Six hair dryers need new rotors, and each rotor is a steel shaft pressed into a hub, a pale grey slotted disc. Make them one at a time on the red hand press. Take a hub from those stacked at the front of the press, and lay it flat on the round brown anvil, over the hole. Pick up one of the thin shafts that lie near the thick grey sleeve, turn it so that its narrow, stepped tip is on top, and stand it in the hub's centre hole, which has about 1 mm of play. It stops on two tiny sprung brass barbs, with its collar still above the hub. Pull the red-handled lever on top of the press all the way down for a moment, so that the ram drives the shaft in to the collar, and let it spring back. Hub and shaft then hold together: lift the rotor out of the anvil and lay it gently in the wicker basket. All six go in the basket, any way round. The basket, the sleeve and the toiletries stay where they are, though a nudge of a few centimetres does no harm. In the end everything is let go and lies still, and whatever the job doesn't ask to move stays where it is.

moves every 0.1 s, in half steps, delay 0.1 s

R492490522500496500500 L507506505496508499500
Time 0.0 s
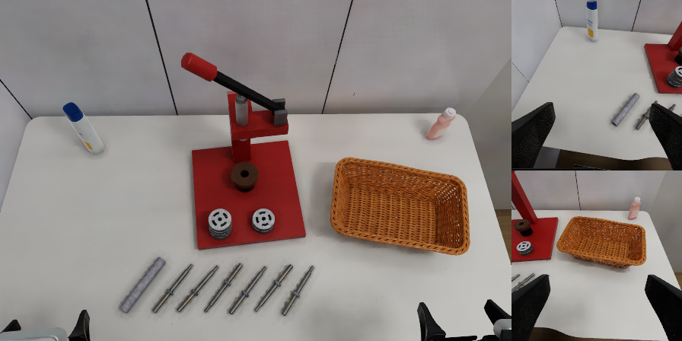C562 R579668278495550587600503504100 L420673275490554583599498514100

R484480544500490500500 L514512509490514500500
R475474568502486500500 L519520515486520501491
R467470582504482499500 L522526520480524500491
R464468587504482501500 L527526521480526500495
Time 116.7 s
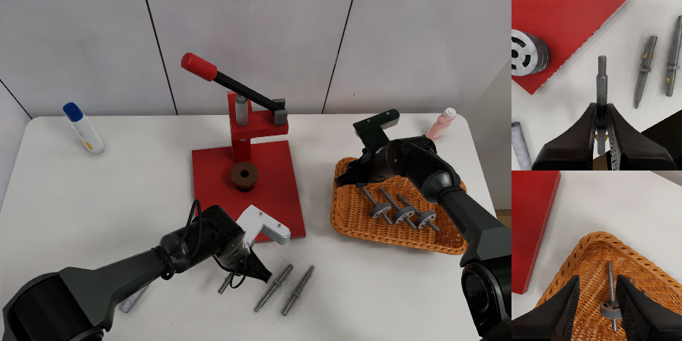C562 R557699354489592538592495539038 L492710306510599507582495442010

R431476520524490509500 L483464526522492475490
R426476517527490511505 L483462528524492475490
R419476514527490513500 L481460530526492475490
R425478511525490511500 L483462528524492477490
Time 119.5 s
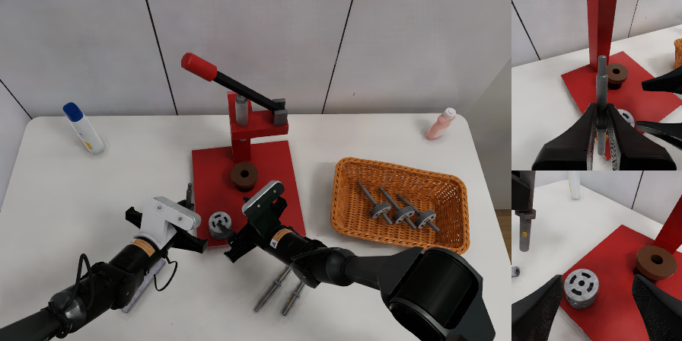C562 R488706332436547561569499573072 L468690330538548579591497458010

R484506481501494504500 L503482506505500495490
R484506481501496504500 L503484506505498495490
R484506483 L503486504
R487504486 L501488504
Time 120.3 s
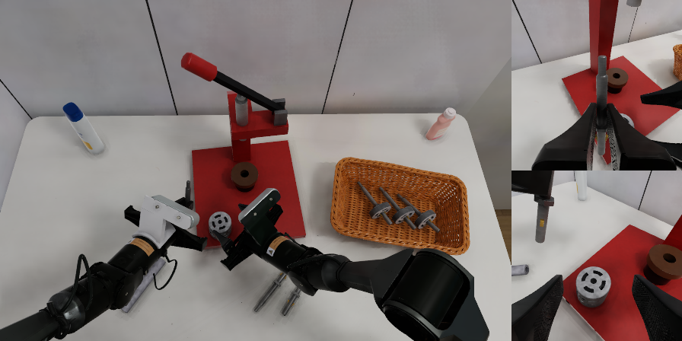C562 R486707329434545560567500574072 L468688331538546580591496458010

R495502495
R495502497
R497502496
R498500498
hold
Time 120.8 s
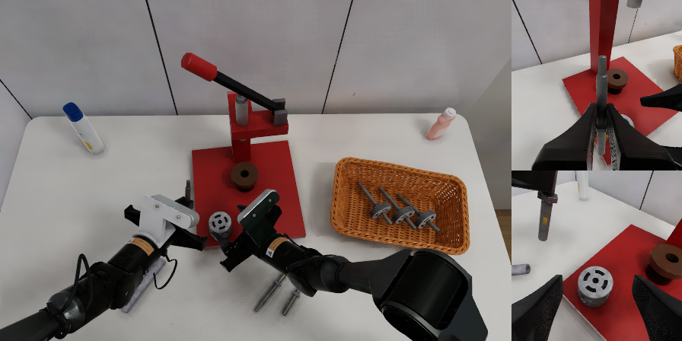C562 R486707329434545559567500575072 L468688331538546580591496459010

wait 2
R488508511500498500500
R477518519
R467526529
R460528534
R469524527
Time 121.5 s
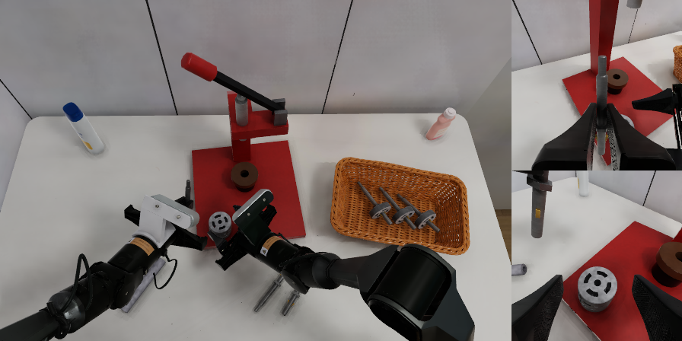C562 R482712331434546559567501575072 L468688331538546580591496459010

R479520518
R490514512
R492512510
R493504507503498504490
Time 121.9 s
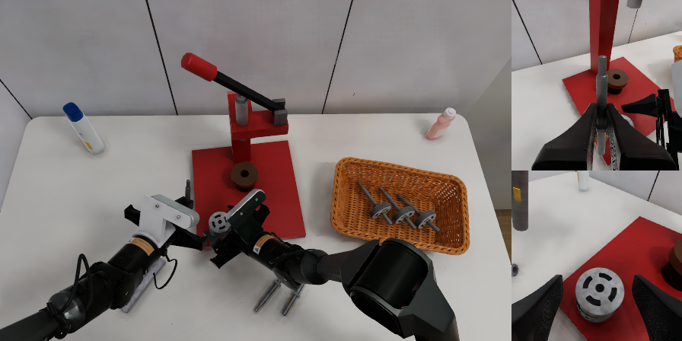C562 R480717333434547558566501575072 L468688331538546580591496459010

R494496509503498504490
R496490509503498504494
R496490509
R496490509
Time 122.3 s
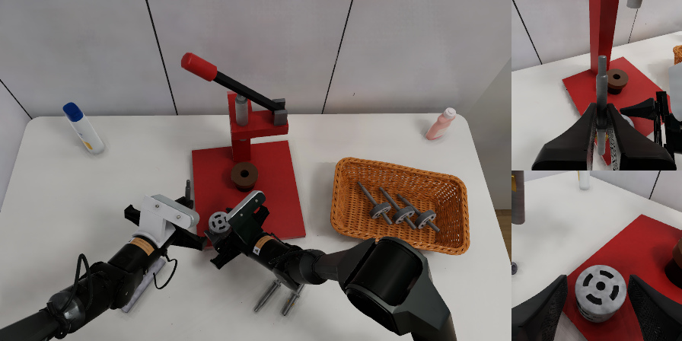C562 R480718333433547558566501575063 L468688331538546580591496459010

R495490507
R497492507502498502460
R499494504502498502460
R498496502502500500460
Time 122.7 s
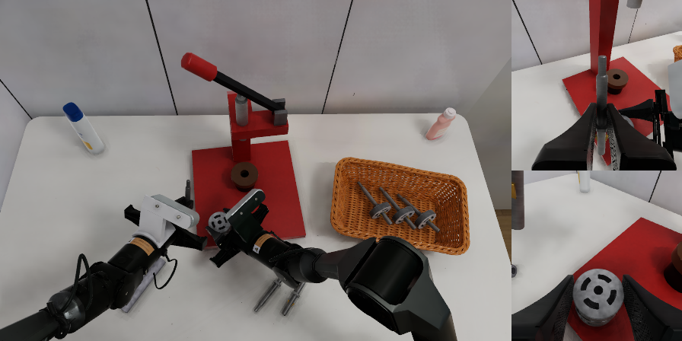C562 R479717333433546558566501576049 L468688331538546580591496459010

R498498502502500500460
R498498502500500500460
R498498502500500500460
R500498500
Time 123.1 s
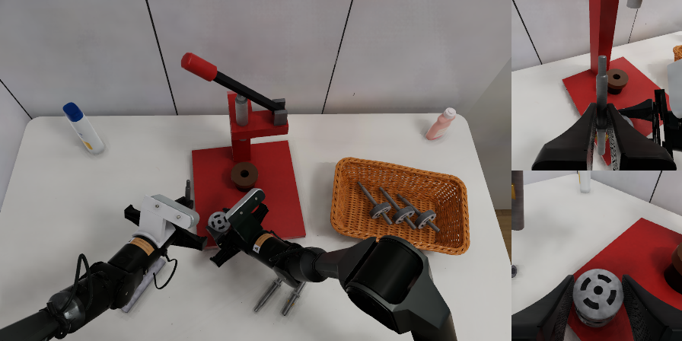C562 R479717334432545558565501576048 L468688331538546580591496459010

hold
R500476500
R500456500
R510440520500510500490
R521430543502520502490
R520448541502518502490
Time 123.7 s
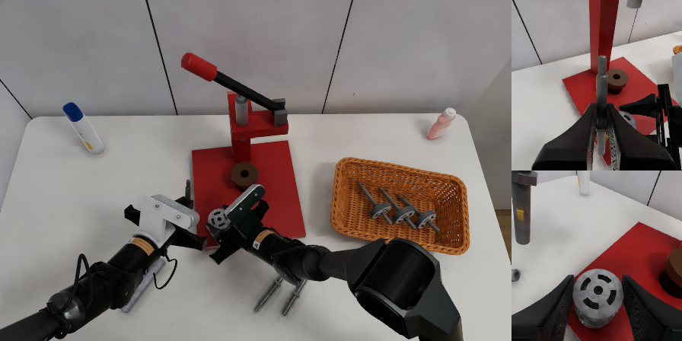C562 R480712335434546559567501574048 L468688331538546580591496459010

R529468553502524502490 L503500504
R536486566500526500490 L505500507502502500490
R536492566500526500490 L508502509
R539498574500520500490 L508506511502502500490
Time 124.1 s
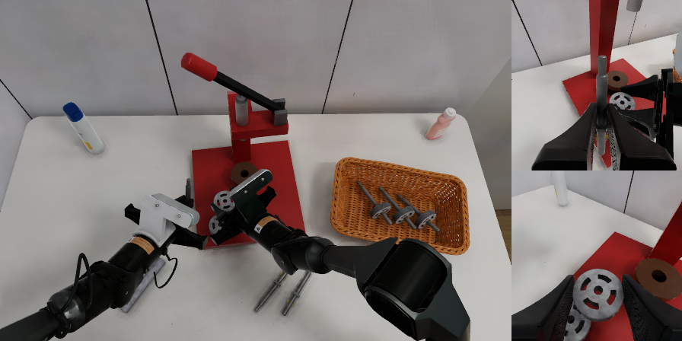C562 R484707344442545567576500565048 L468687332539545581591496458010

R539506574500512500490 L506508511
R537508572500506500490 L506508511502500500490
R534506567 L507506513504502499490
R529504564 L509508513
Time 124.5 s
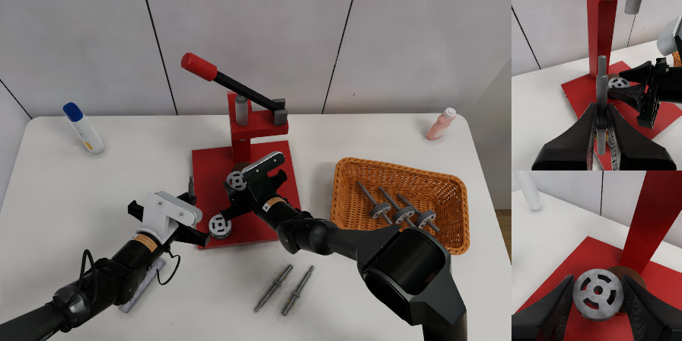C562 R490708356448545572581500559048 L470687333539543581591497458010

R519506543 L511508514504502497490
R509508525 L511508516504502497490
R502512508 L514508522506502497490
R496510501 L517508525507502496490
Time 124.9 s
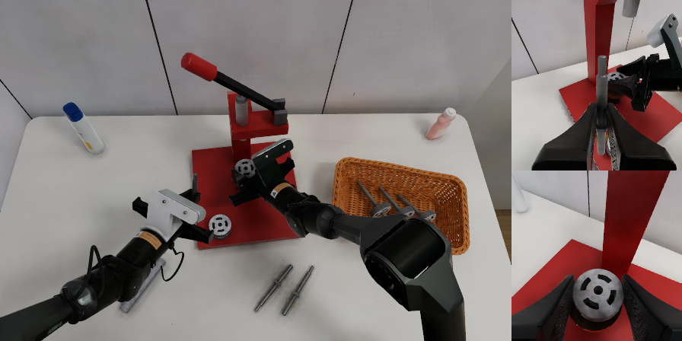C562 R494710364448545572581501558048 L472688336541540582590498456010

R496508501 L518508527507502496490
R496506501 L518508527507504496490
R496500503 L518508527507504496490
L518508527507504496490
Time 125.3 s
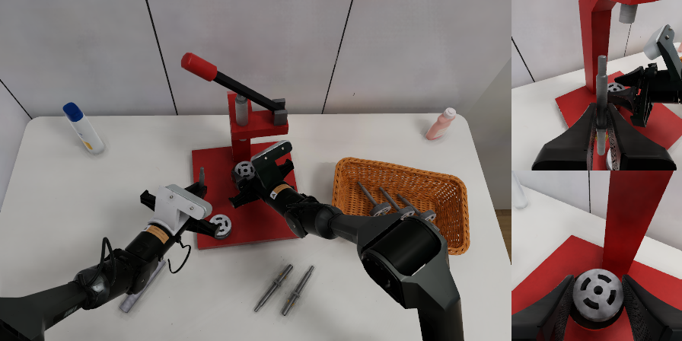C562 R494712363448546572581501559048 L475688340543535583589499455010

R498498500502500502520 L518508527507504496490
R498498498502500502520 L518508529507504495490
R509494482502500500517 L520508529507504495490
R524492467 L520508527507502495490
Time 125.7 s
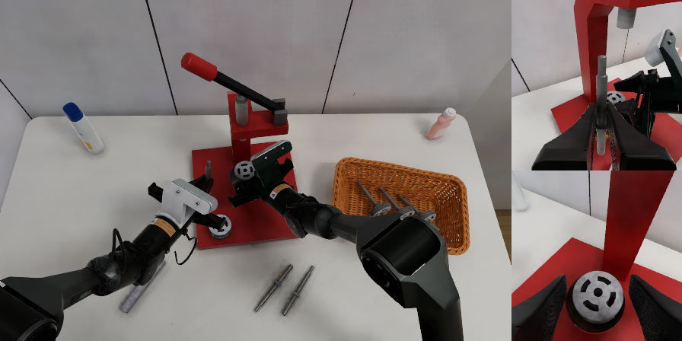C562 R494711364447544572581501559066 L478689345545530584588499453010

R542488445498500498493 L520508527507502496490
R553482437498500498493 L520508527507502496490
R552482441 L517508523508504498490
R556482442498498500483 L524508530508504498490
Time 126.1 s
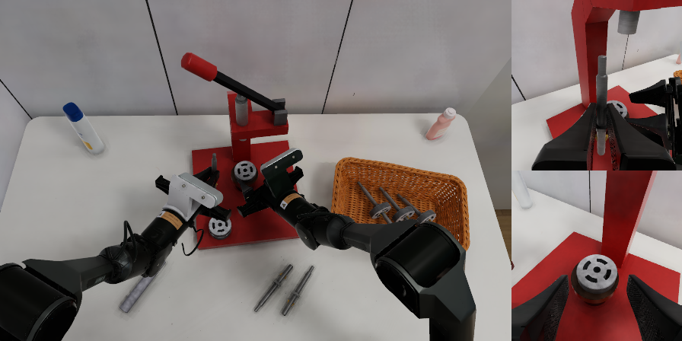C562 R500709356447545572581500559061 L481689350546525585588499452010

R562484443500498500483 L531510535510504498490
R561488447500500498491 L534510536509504496490
R545492459500500498495 L537508533508504498490
R529496472498500498495 L540508527506506499490
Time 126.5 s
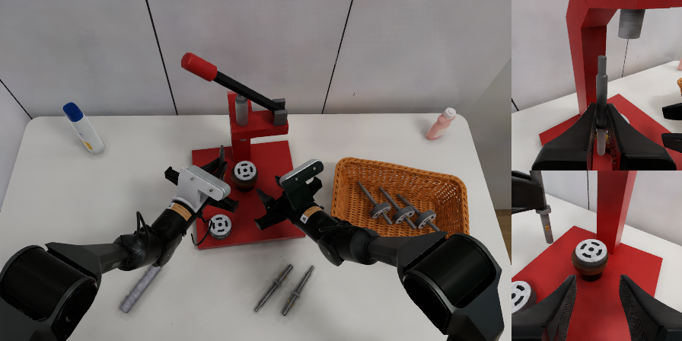C562 R509705348447545572581501559043 L485690356548520586587500451010

R520498480 L537506523504504499490
R517500482 L532508518504504499490
R515502483498500498495 L527508513
R513504485498500498495 L522508510
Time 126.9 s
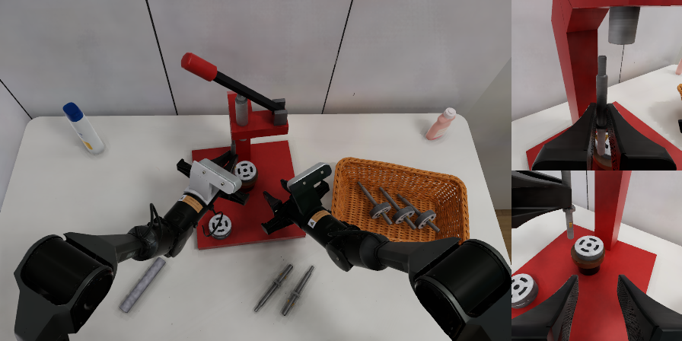C562 R511704346447545572581500559039 L490691360550517585586501449010

R513504485 L520506508
R514504487 L518506509
R513504485 L516510509
R513502485 L516512507
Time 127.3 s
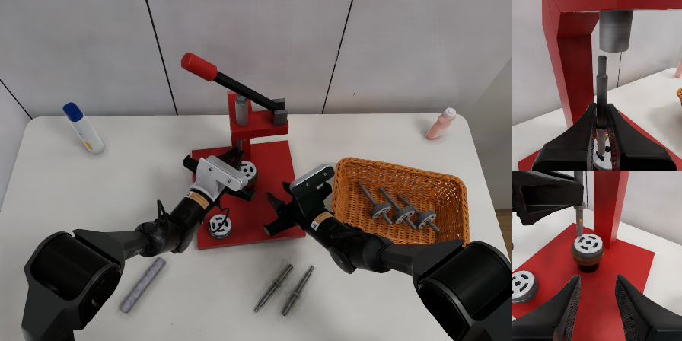C562 R513704345447545572581500559036 L494690362550514585586501449010

R512504487 L511514504
R508504490 L506516501
R506504491 L504514497
R506506491 L504514497
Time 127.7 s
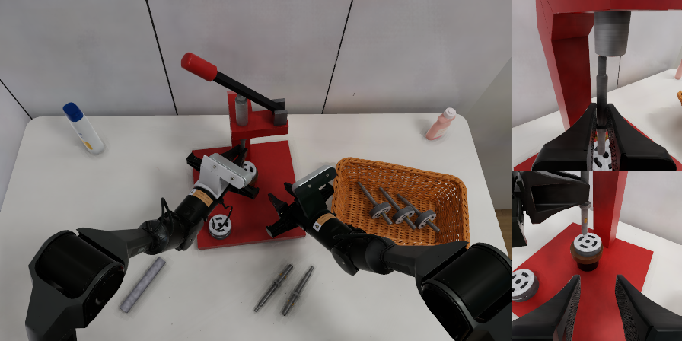C562 R513703344447545572581500559036 L495690363550514585586501449010

R506506491 L502514498
R506506491 L502514498
R505504493 L502512498
R503502495 L502508498
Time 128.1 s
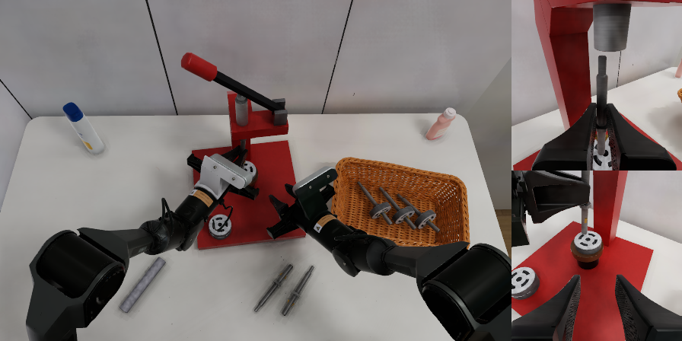C562 R514704344447545572581500559036 L495691363550516585586501449010

hold
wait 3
L504502499
L510504498504500497490
L510506498
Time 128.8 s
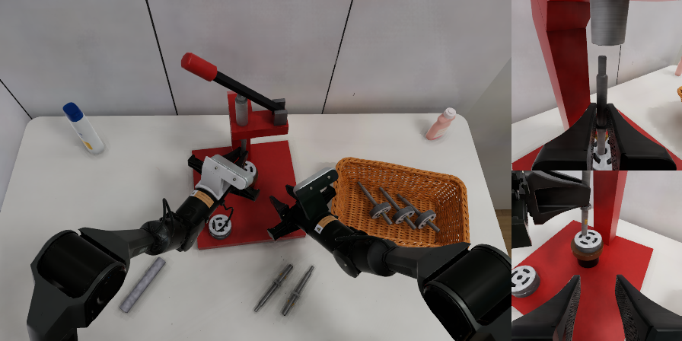C562 R514704343447545572581500559036 L496692363550517585586501449010

L508504498
L504502501
L502506502
L500510502
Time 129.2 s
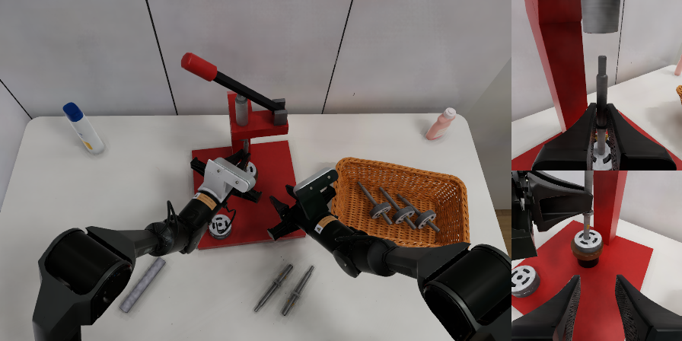C562 R514704343447545572581500559036 L497693362550515585586501449010

L500514500504500497490
L498518498
L495520497504500497490
L495512495506500497490
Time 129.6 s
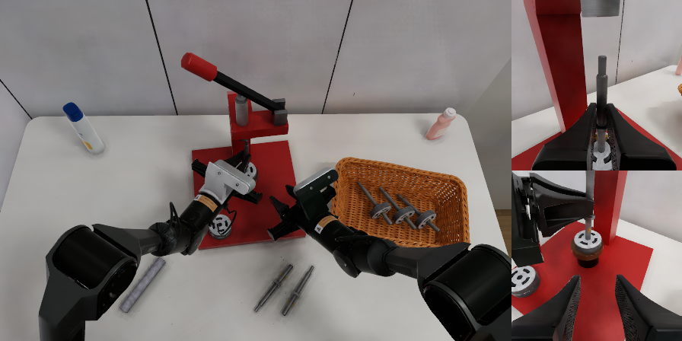C562 R514704343447545572581500559036 L497696363550514585586501449010

L495508495507500496490
L495508495507500496490
L493512495506500497490
L493514495
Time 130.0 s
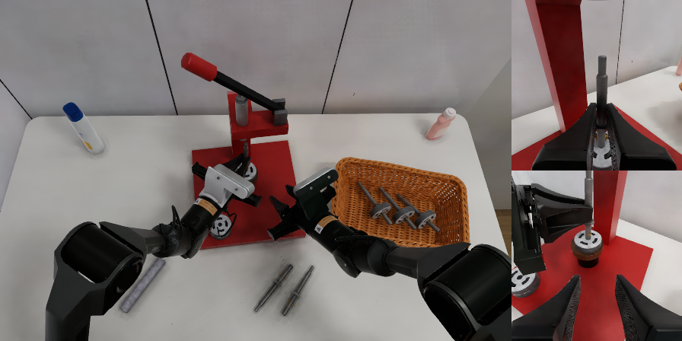C562 R514704343447545572581500559036 L497698362550511586586501449010

L493512495504500497490
L495506497
L495502497
L495500497
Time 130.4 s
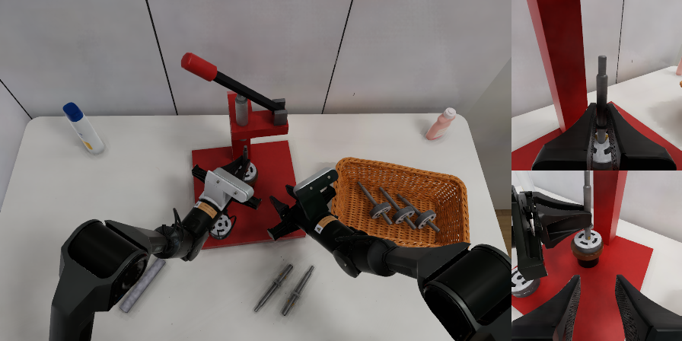C562 R514704343447545572581500559036 L496700362550510586586501449010

L495500497
L495500497
L495500497
L496500499
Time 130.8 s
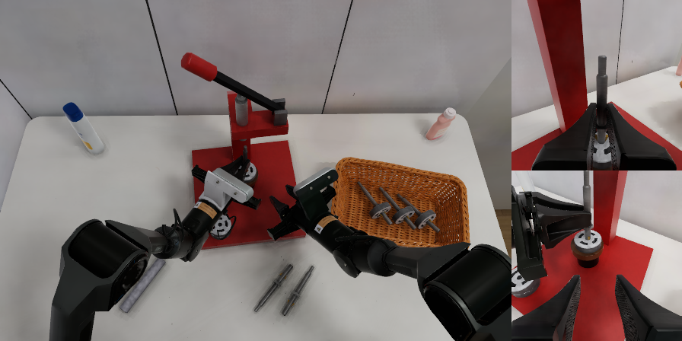C562 R514704343447545572581500559036 L496700362550509586586501449010

hold
hold
hold
L498500500500500500520
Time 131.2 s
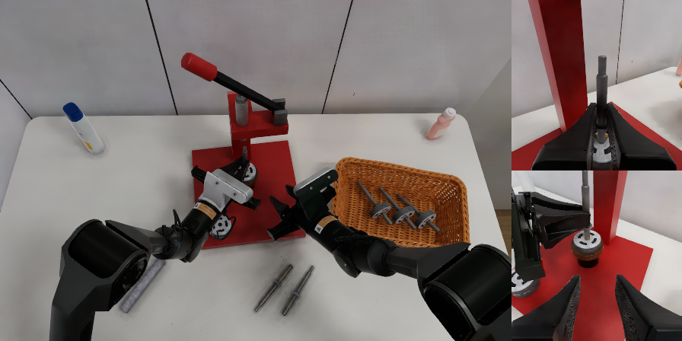C562 R514704343447545572581500559036 L496699362550509586586501449010

L500500500500502500520
L500502500500502500516
L502504500
L502504500
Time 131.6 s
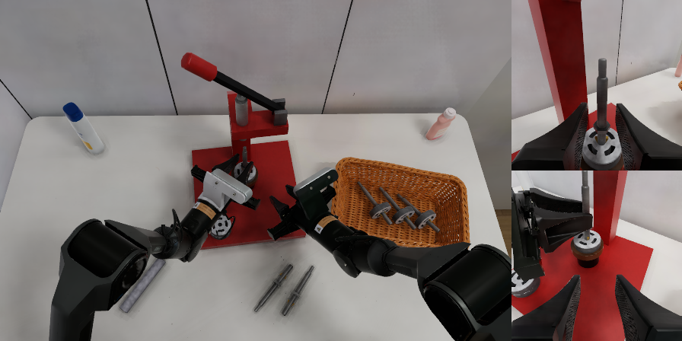C562 R514704343447545572581500559036 L496699362551508586586501449029

L500504500
L500504500
L488492482
L479478463
L470436453500500500494
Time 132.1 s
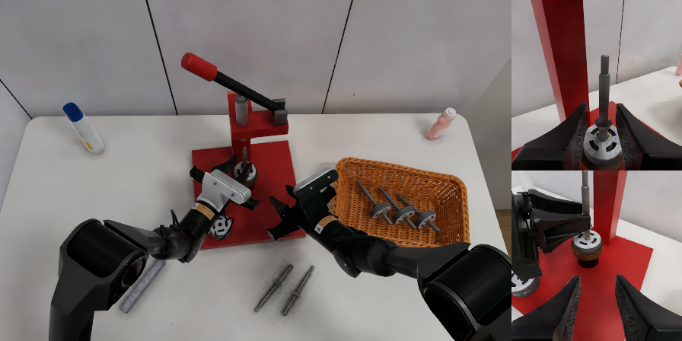C562 R514704343447545572581500559036 L495700360551510586586501449029

L470392451504500497494
L473366458506498497492
L477364464504498497495
L480366473504498497493
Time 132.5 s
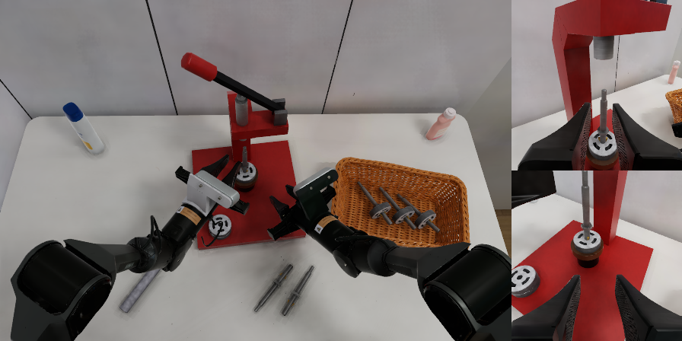C562 R514704343447545572581500559036 L490683353551507586586501449021

L482366483506498497495
L484366491507498496494
L484358499509496496500
L482354502511496496495
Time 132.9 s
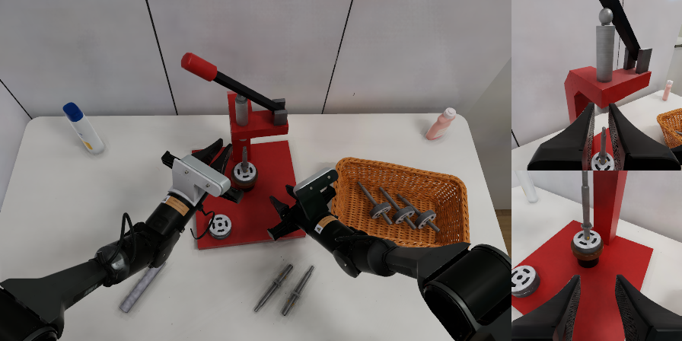C562 R514704343447545572581500559036 L488662351551503586586500449013

L482352502511494496500
L480354502511494494500
L480354502511494494500
L480352502511496494500
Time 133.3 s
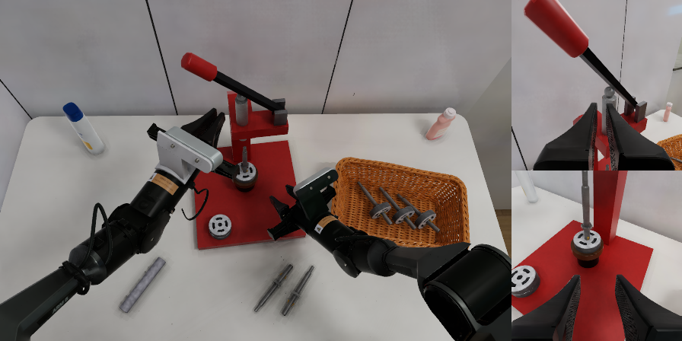C562 R514704343447545572581500559036 L486639352549496587587501451008

L482352502511496494500
L496384523509496496491
L513416544506496497491
L523446555
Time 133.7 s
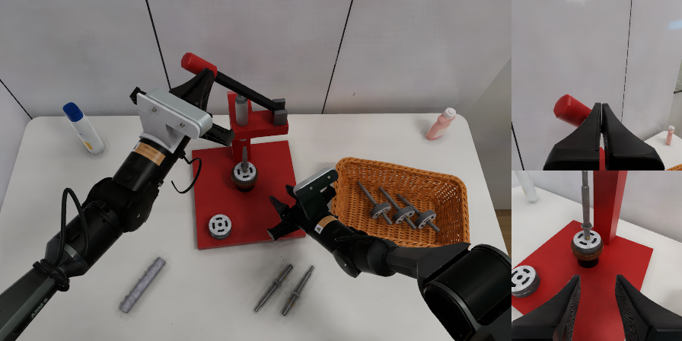C562 R514704343447545572581500559036 L485616354547488588588500453000

L499502549496494503500
L472542536491492506500
L464548523493492505500
L458556512491490504500
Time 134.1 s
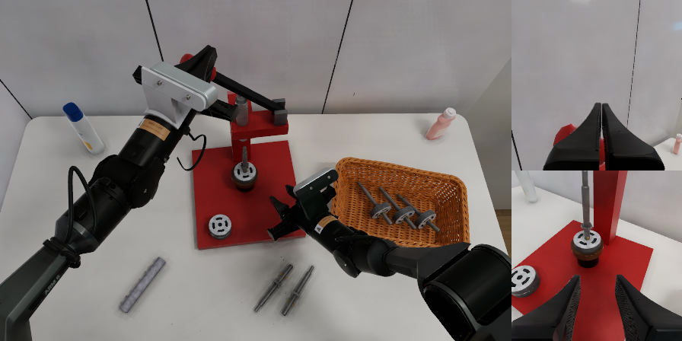C562 R514704343447545572581500559036 L485615361545488589589500455000

L443574509485488507500
L439578510483486507500
L441586510481486508500
L443590509483486507500
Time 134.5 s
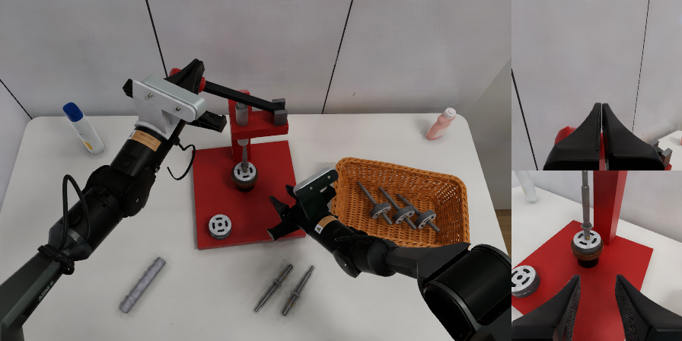C562 R514704343447545572581500559036 L479623361541493591591501459000

L449586508483488505500
L453590509483490505500
L459596508483490505500
L463588507485492505500
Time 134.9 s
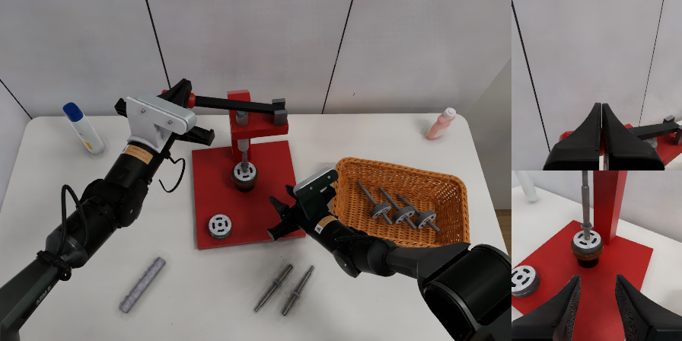C562 R514704343447545572581500559036 L473634361537500593593501463000

L471594508485492505500
L472616512479492506500
L474610513477494507500
L476620515475494507500
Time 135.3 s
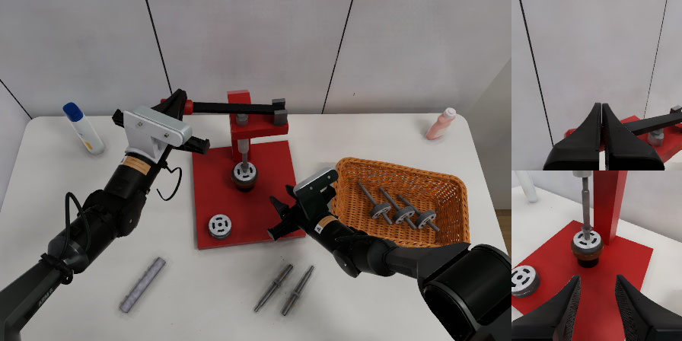C562 R514704343447545572581500559036 L470639360536498593593501464000

L478632514471494510500
L482614514475494507500
L487578509481496506500
L489554506487496505500
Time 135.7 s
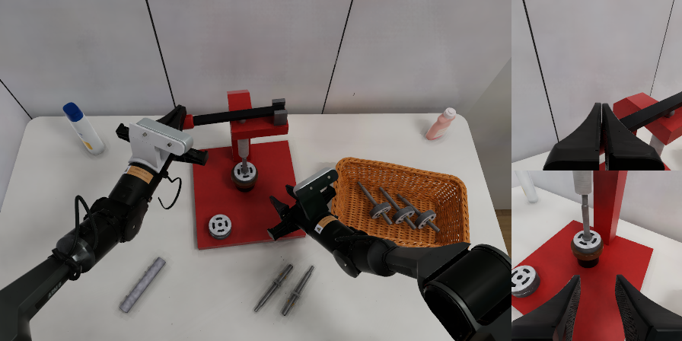C562 R514704343447545572581500559036 L468651361534505594594501465000

L491548506486496503500
L487534496487496505500
L483520485487496505500
L477494468487498505500
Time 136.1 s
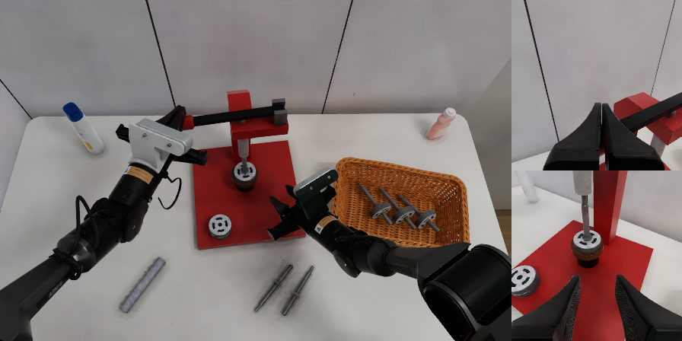C562 R514704343447545572581500559036 L468651361534505594594501466000

L472466452489498504500
L472444440490498502500
L473436436494498501500
L477450443494500503500
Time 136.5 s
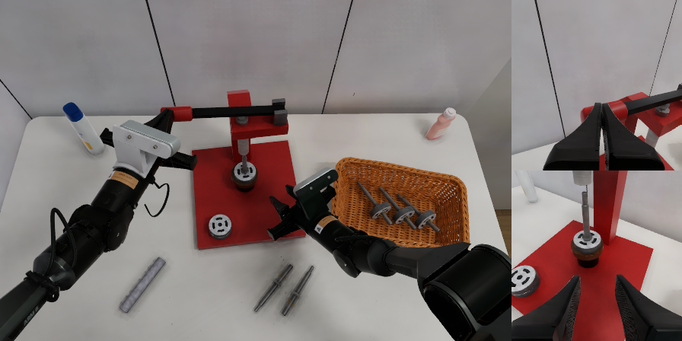C562 R514704343447545572581500559036 L464644354532509594595500468000

L482462452494500503500
L490468467
L494470481
L498474490
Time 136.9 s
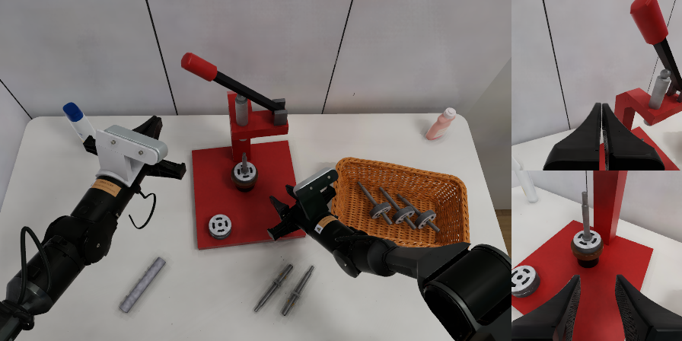C562 R514704343447545572581500559036 L461641348531515594595501468000

L500476492
L500474492506500499500
L500474492506500499500
L501478494506502499500
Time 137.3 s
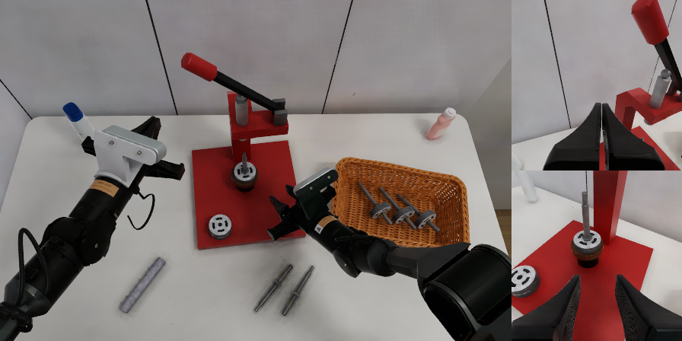C562 R514704343447545572581500559036 L460641348531515594595500469000

L503484495
L504488497
L502492500
L500496500
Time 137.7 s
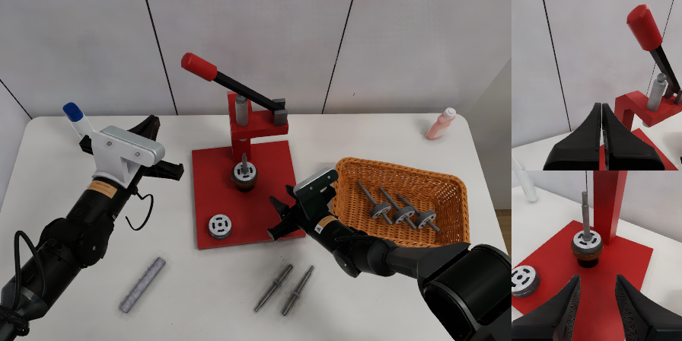C562 R514704343447545572581500559036 L460639347532513594595501468000

hold
hold
hold
R488502511507506503500
R474504521511510506500
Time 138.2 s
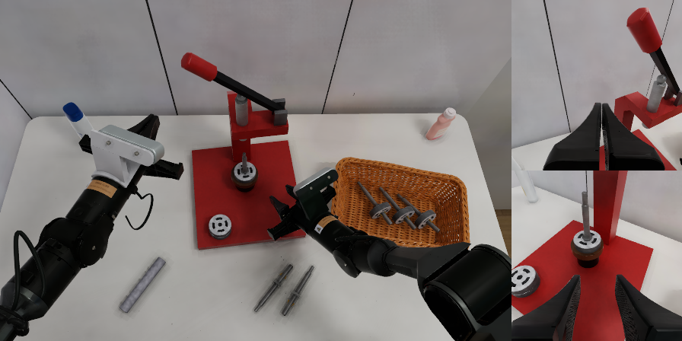C562 R514704343447545572581501559036 L460639347532512594595501468000

R453504540521520512500
R437502555527528515500
R454496544523522512500
R456496545525524513500
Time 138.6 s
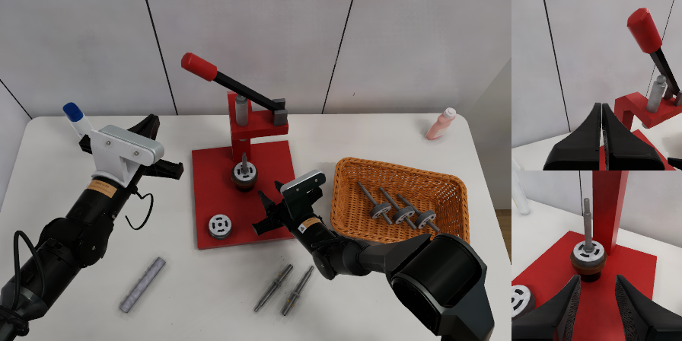C562 R507706348452537580586501551036 L460639347532512594595500468000

R447498549527526515500
R457498541523522512500
R463496548518518509491
R463494560515514505491
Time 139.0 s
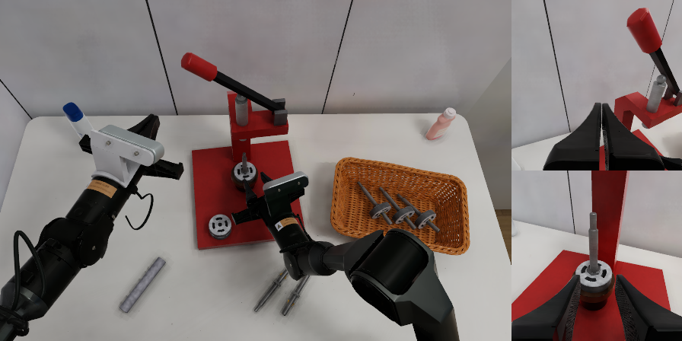C562 R499707355460524589591501541034 L460639347532512594595500468000

R467492561511510504487
R478494553506506501491
R490500533502504500476
R498504519502502498480
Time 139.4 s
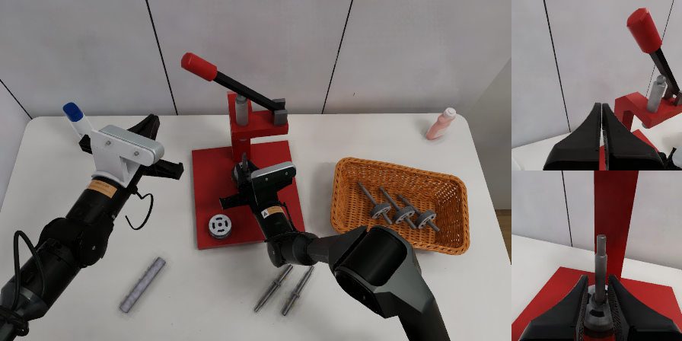C562 R494705363463518591593502537015 L460639347532512594595500468000

R500506508500502498490
R501506506500502498490
R501506506500502498490
R501506506
